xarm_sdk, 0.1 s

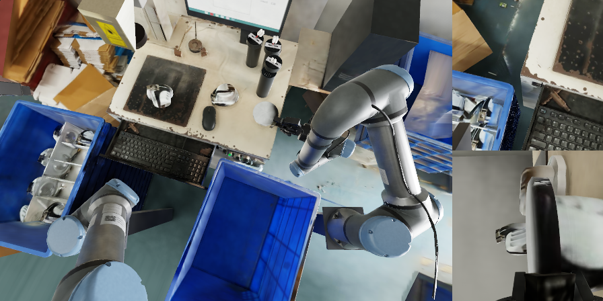R 437 -212 59, 42 90 -7, -4 -6 -100, 30. L 368 538 417, 45 0 -89, 0 -100 1, 87. Camera 102 0 868, 24 0 -97, 0 -100 0
right.set_servo_cartesian([437.1, -211.5, 59.1, -94.0, 0.9, -25.2])
right.set_gripper_position(294)
left.set_servo_cartesian([368.2, 537.8, 416.6, 179.6, -26.7, 0.4])
left.set_gripper_position(848)

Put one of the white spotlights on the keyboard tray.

right.set_servo_cartesian([436.4, -206.0, 74.5, -96.3, 0.7, -24.8])
right.set_gripper_position(4)
